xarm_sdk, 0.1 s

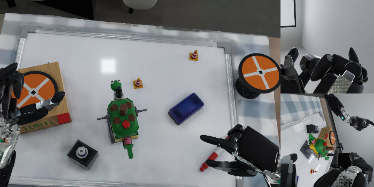R 299 -109 236, 4 94 -35, 24 33 91, 97, tips 13 -22 143, -3 98 142, -6 41 89, -15 37 86, -37 37 81. L 345 240 360, -2 -77 64, 6 64 77, 96, tips 48 -20 132, 61 97 125, 45 47 85, 53 47 79, 68 35 63. Camera 133 65 881, 39 -3 -92, 12 -99 8
right.set_servo_cartesian([299.1, -109.5, 235.7, 110.8, -11.9, 172.8])
right.set_gripper_position(850)
right.move_thumb(12.5, -21.6, 142.8)
right.move_index(-3.3, 97.7, 141.9)
right.move_middle(-6.1, 40.5, 88.6)
right.move_ring(-15.4, 37.3, 86.3)
right.move_little(-36.8, 36.7, 81.1)
left.set_servo_cartesian([345.3, 240.2, 359.9, 50.2, 2.0, -3.3])
left.set_gripper_position(850)
left.move_thumb(47.9, -20.4, 132.2)
left.move_index(61.1, 97.1, 125.1)
left.move_middle(44.6, 46.7, 84.6)
left.move_ring(53.3, 46.9, 79.3)
left.move_little(67.7, 35.2, 62.5)

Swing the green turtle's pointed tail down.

left.set_servo_cartesian([344.1, 234.6, 354.5, 54.1, 1.6, -1.7])
left.set_gripper_position(804)
